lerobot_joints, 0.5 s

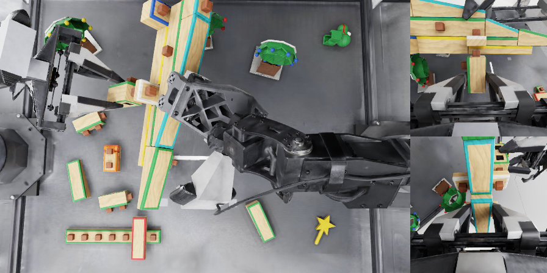R joints 1 1 2 -43 56 -56, 105 20 298, 53 54 -65, 8 73 68, 31. L joints 39 -29 46 -66 43 83, 102 130 254, -10 -87 -48, -100 10 3, 32. Camera -7 -11 712, 9 -1 -100, 2 -100 1
{"right_j1.pos": 1.5, "right_j2.pos": 1.1, "right_j3.pos": 1.9, "right_j4.pos": -42.8, "right_j5.pos": 55.8, "right_j6.pos": -55.9, "right_grip.pos": 55, "left_j1.pos": 38.8, "left_j2.pos": -29.2, "left_j3.pos": 46.2, "left_j4.pos": -66.2, "left_j5.pos": 43.1, "left_j6.pos": 83.3, "left_grip.pos": 56}

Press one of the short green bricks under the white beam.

{"right_j1.pos": 1.5, "right_j2.pos": 1.1, "right_j3.pos": 1.9, "right_j4.pos": -43.1, "right_j5.pos": 55.5, "right_j6.pos": -55.6, "right_grip.pos": 0, "left_j1.pos": 37.3, "left_j2.pos": -28.5, "left_j3.pos": 45.3, "left_j4.pos": -66.0, "left_j5.pos": 41.9, "left_j6.pos": 83.1, "left_grip.pos": 0}
